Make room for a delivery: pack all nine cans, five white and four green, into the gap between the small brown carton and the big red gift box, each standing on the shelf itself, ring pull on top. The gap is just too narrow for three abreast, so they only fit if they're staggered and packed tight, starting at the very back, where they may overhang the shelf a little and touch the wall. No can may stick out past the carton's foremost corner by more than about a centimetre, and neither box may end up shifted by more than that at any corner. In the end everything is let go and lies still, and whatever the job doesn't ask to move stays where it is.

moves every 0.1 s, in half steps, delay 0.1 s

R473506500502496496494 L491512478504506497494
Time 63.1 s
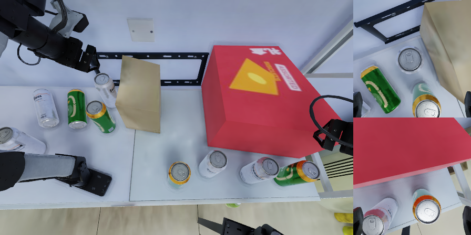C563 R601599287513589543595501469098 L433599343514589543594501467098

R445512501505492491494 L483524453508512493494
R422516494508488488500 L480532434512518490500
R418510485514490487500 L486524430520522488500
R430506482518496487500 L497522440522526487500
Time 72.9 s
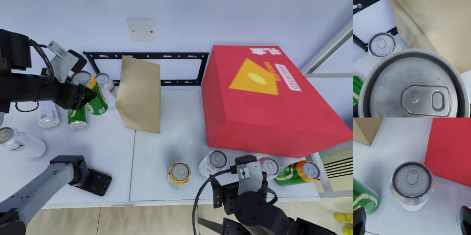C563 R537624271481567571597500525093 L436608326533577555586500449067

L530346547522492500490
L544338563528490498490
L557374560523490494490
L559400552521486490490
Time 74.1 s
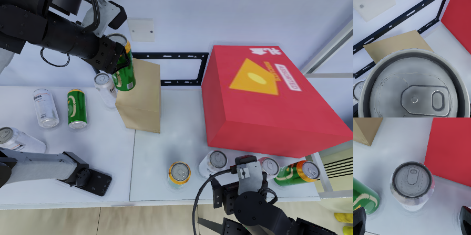C563 R537624271481567571597500525093 L464586336535579551583499444067

L583410562536486473490
L576412559536486473490
L576416559534486473490
L577418560537484472490
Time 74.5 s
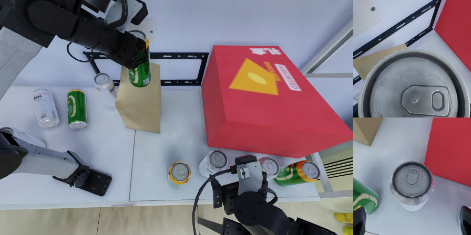C563 R537624271481567571597500525093 L475585340537578551583498444067

L588418561537484472490
L575418556535486471490
L572430557532484472490
L568442557532484472490
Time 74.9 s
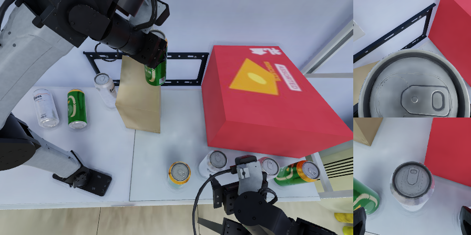C563 R537624271481567571597500525093 L486587343538577552582498443067

L574454558532484473490
L568454555531486475490
L568470560530486477490
L568480564530486477490
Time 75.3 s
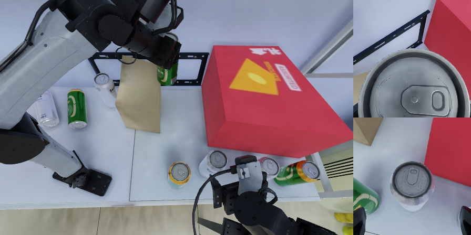C563 R537624271481567571597500525093 L495591346538576553583498444067

L571486568530484477490
L564472564530486477490
L563474561529488474490
L558480559527488473490
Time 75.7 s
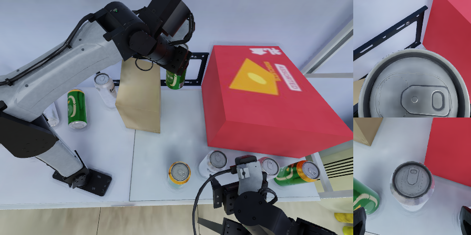C563 R537624271481567572597500525093 L502601350536577552583499444067

L559492557524490474490
L554484552524490474490
L558488554524492474490
L558490554524492474490
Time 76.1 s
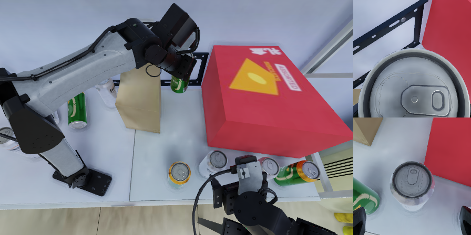C563 R537624271481567572597500525093 L506612353536578552583498445067

L561496556525494472490
L559486552525494472490
L558490554524494474490
L559488560526492475490
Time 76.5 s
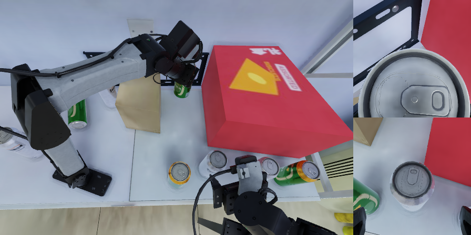C563 R537624271481567572597500525093 L510623355535579550583498444067

L560490562527492473490
L555486559526492475490
L553472563526494475490
L556452567529494474490
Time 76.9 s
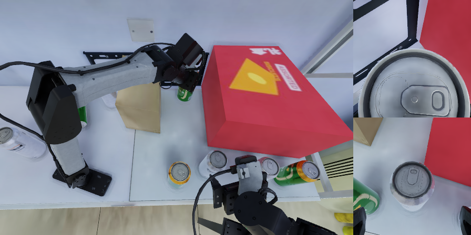C563 R537624271481567572597500525093 L514634358535579549583498444067

L557438569531496471490
L555428568532496472490
L547414562532496472490
L538408558532494473490
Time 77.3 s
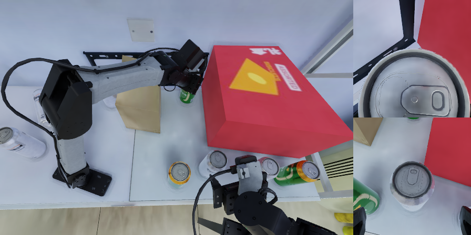C563 R537624271481567572597500525093 L517640361536580548582497443067

L532408552531492475490
L529414549531492478490
L527420548531490480490
L523424548530490481490
L521428547530490481490
L521428547530490481490
L521428547530490481490
L521428547529490483490
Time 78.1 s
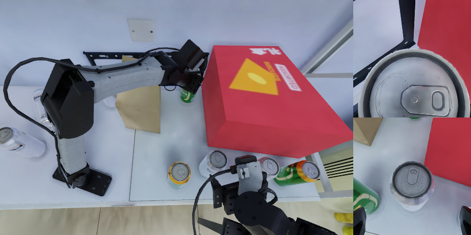C563 R537624271481567572597500525093 L518640362537579549582497443067

L519430546529490483490
L521430542527490482490
L522432540525492481490
L521434538524492483490
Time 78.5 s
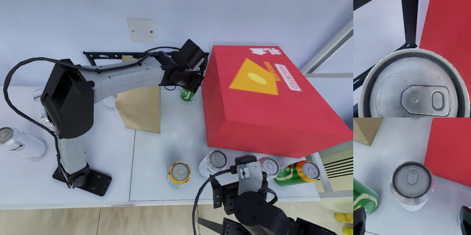C563 R537624271481567572597500525093 L518640363536578551583498444067

L521434538524492483490
L521434538524492483490
R495526515496498495500 L539430560528492476490
R488552528493494492500 L559428582533494470490
R486554527491494491500 L560426585533494470490
R481560533494492495500 L565418589534494468490
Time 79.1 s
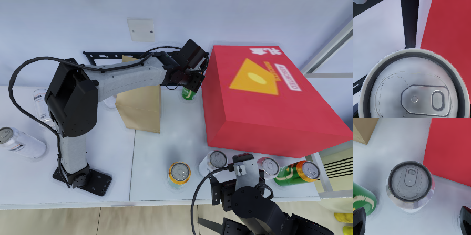C563 R537628273483569570597498524093 L520641366537577552583498445067

R476556539499492502500 L563408588532496467490
R478558543501494503500 L558408579532498467490
R477554540501492503500 L549414567530498468490
R475530532504492506500 L532444548523498476490
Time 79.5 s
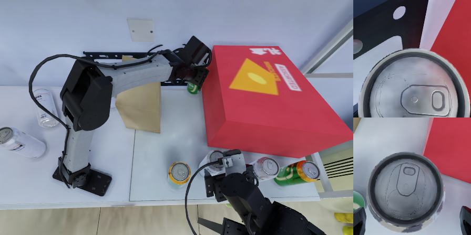C563 R536640278486572568597496525093 L524642373540573555583496445067

R479516528505492507500 L524468537521496481490
R482496518507494508500 L522472536523496482490
R486484513508494511500 L520474535523496482490
R492486507507496508490 L512494529517494489490
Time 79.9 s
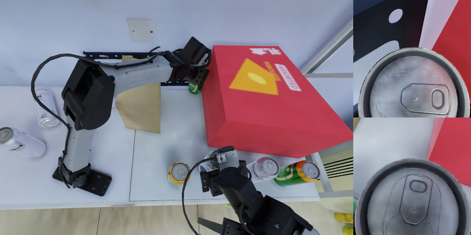C563 R534643281483571569596497526093 L526643374542572555583495444067

R495492504504496506490 L505514521510494494490
R498498504501500503460 L494540508501494503490
R499500502502502501460 L483566498492496512490
R499502502500502500460 L483568498491496513490
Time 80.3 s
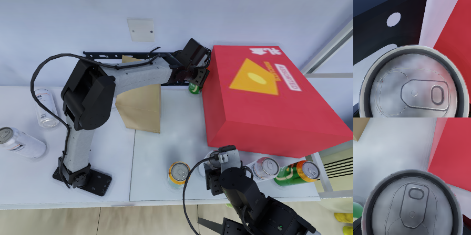C563 R534641282481568571596499527067 L526643375544570557582495443067

R501502503500502500460 L475560478487492516514
R501502503500502500460 L469554460486490520510
R494490512504502505490 L473524464492490512509
R488480523510500507490 L484474483502492501500
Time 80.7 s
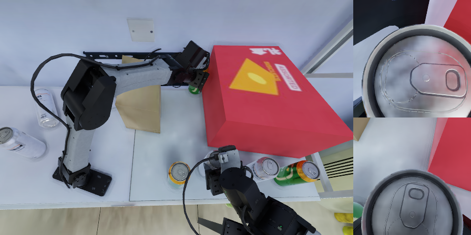C563 R534641282481568571596499527067 L524647373540573555583496444077

R484476528512500508490 L497440496509494491500
R477436528512502513490 L489410490514492487500
R472396528514502516490 L480402478514492485500
R469394529511502514490 L474414471513494488509
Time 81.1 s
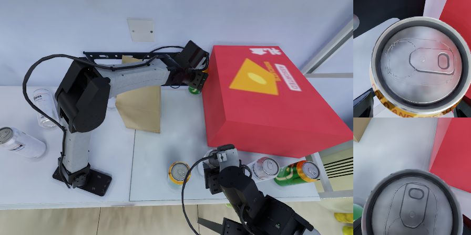C563 R533641283482569570596498527067 L523642370541572556583495445077

R465398534511502517490 L480430474510496489509
R465418534511502517490 L485452481508496493506
R469438529509502513490 L487470486505496496500
R473442527511502514490 L488480487
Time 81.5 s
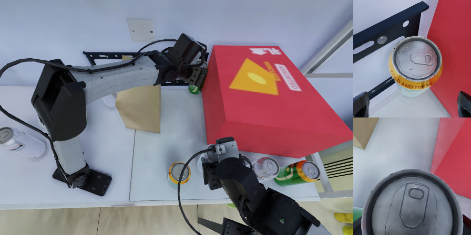C563 R531634285482571568596498527067 L520631367545567559583493444085

R470436527512502515490 L490478488504498497500
R470430527516502517490 L490478488
R475426532520502519490 L492482489
R479426537522504518490 L495488493
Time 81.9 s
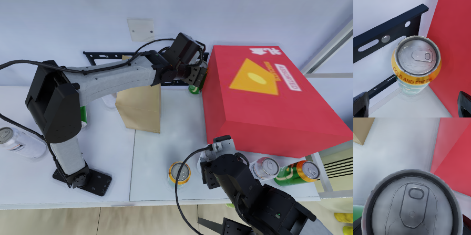C563 R530635285484573566596497527067 L519629366546566560583493444085

R484426539526504515490 L496494494
R483426538526504515490 L496496494
R481426537525504517490 L498494495
R481426537525504517490 L498494495
R481426537525504517490 L498494495
R481426537525504517490 L498494495
R481426537525504517490 L498494495
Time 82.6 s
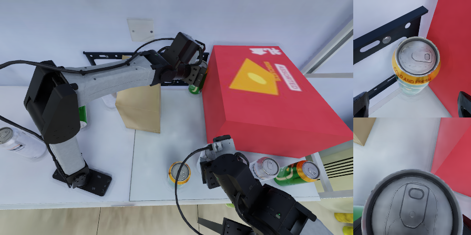C563 R530634285483573567596497527067 L518628366546566560583493444085

R482432536524504515490 L498494495
R488450528519504512490 L497494496
R495472518512502506490 L496494500
R497486510507502504490 L495498502
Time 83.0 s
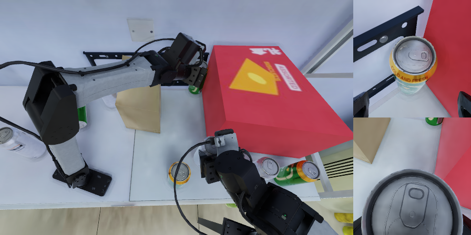C563 R527627288480567572597500526067 L519628365547565560582493444085

R498488508507502504490 L495498502
R498488508507502504490 L495498502
R496488507506502505490 L496498503
R496488507506500505490 L496498503
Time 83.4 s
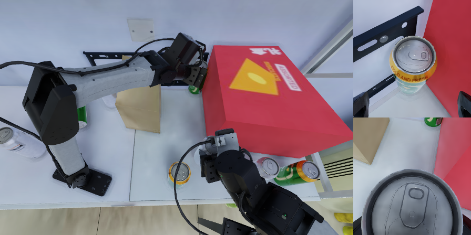C563 R528627289481566572597500526067 L519628365546565560582493444085

R496488507506500505490 L496498503
R496488507506500505490 L496498503
R495488506506500505490 L496498503
R495488506506500505490 L496498503
R495490506504500505490
R495492504
R495492504
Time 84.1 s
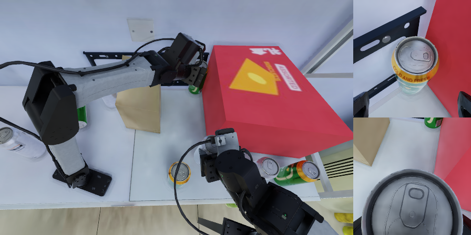C563 R528626289481566573597500526067 L518628365546565560583493445085

R497492505 L486472493503500499507
R497492505 L474448485504502497507
R495492504 L462426478505502496500
R495492504 L470442485
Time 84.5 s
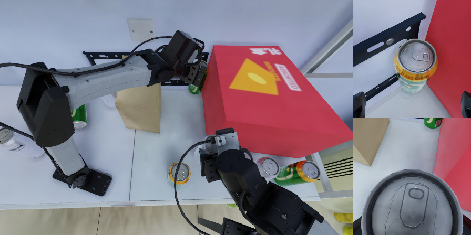C563 R528626289481566573597500525067 L517623364547563562583493445091

R478490516 L457462483501504503500
R461488527502496505490 L441486483495504509500
R447484538499494506490 L424490482494506512500
R435478552501492507490 L416488480495506511500
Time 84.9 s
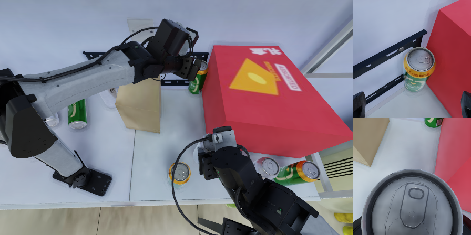C563 R526627291482567572597499525067 L509613361548561564583492445091

R426476561503490508490 L417488478495508509500
R423480568503490508490 L418498476495510509500
R443484550503492508490 L446510483495510509500
R453484552503494508490 L448518483494510508500
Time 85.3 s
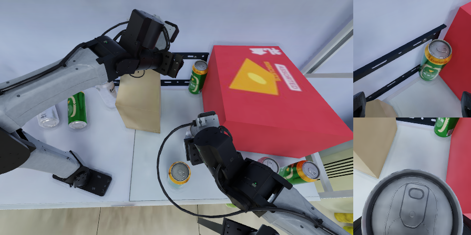C563 R516626300480568571596499528067 L495607359546561565584494447091

R457484561503494508490 L446520482494510508500
R453484579503494508490 L429522480494510508500
R457486563503494508490 L444512483497510505500
R461486563503490508490 L446510482498510504500
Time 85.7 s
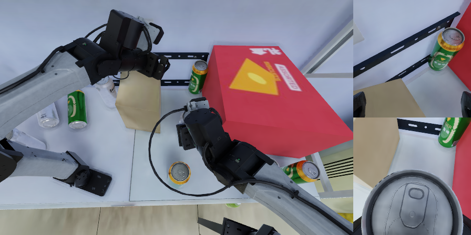C563 R512626311481568571596499527067 L484608357544562564585495447091

R464486567503486508490 L446516479496512503500
R464486583503484508490 L432524479495510504500
R468488567503486508490 L450520484495510504500
R472492564501482507490 L452516480495512504500
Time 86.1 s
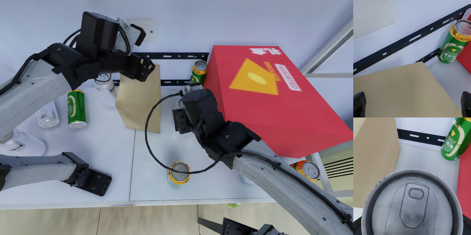C563 R509626322479568570596500529067 L472608355543562565585495448091

R473496567499478506490 L447518480495514504500
R474500581498476504490 L429524477495512504500
R480502557498480504490 L454520481495512504500
R478504552498478504490 L463520476495516502500
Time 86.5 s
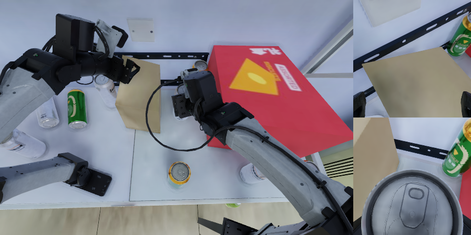C563 R508626335476568569594500533067 L460609353542562566586496449091

R475504554497476505490 L458524476494516504500
R469500574499472506490 L440530472492514503500
R474498559501478507490 L455524477492512503500
R476502555501476507490 L462526474493516501500
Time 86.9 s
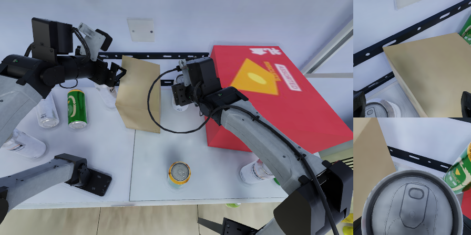C563 R507628347472569567592500539067 L449610350541563566586497450092

R469504556502472510490 L458534472492516503500
R459502571504468513490 L442542468490514502500
R459508567504472513490 L441544466492514503500
R458512551503476511490 L452546467492516503500
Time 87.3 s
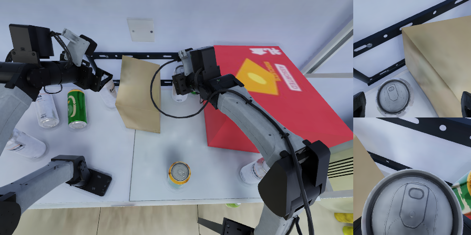C563 R506630358466568565589500546067 L438614347539565566587498451092

R458510535502480510490 L466544469492518503500
R460500518502482510490 L485532477494518499500
R467492503501484512490 L497532487495518497500
R473486495501486512490 L503534495495516497500
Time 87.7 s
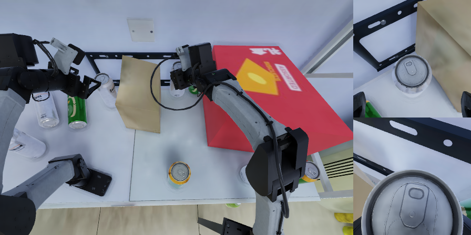C563 R504634365463567565587500549067 L429619344537567564587500450092

R474484494502488510490 L502536501493514496500
R476484494500488509490 L502532505494510495500
R478484495500488509490 L501528507496510495500
R478484495500488509490 L504524506496510494500
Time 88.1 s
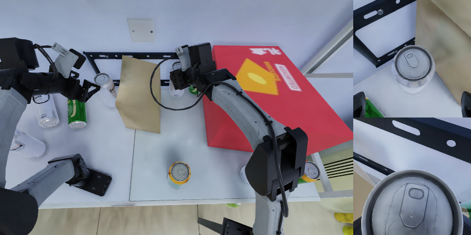C563 R503634365463567564586500550067 L428623343538569561586499448092

R479488494500490509490 L506510505501508494500
R479492492500490509490 L509500505503508495500
R479494492500490509490 L511490501506508496500
R479494492500490509490 L511490501506508496500
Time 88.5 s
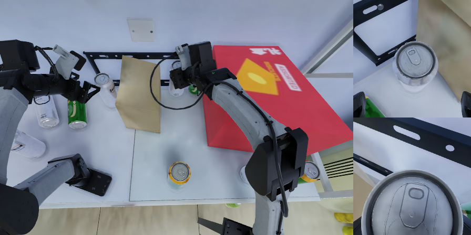C563 R503633366462567564586500550067 L427624344537570561586499448092

R479494492500490509490 L511492501505508496500
R479494492500490509490 L510498503501508494500
R479494492500490509490 L510502503501508494500
R481494493500490509490 L510502503501508494500
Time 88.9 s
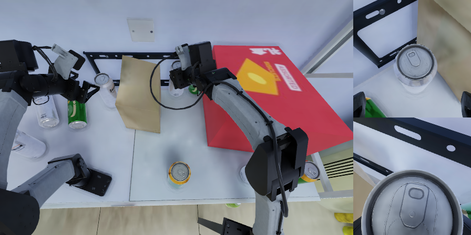C563 R503633366461567564586501551067 L428623343537568563586501448092

R485494495499492506490 L510502503501508494500
R488496496500494504490 L510502503498508495500
R493498496 L510502503498508495500
R495498497 L508504502498508495500
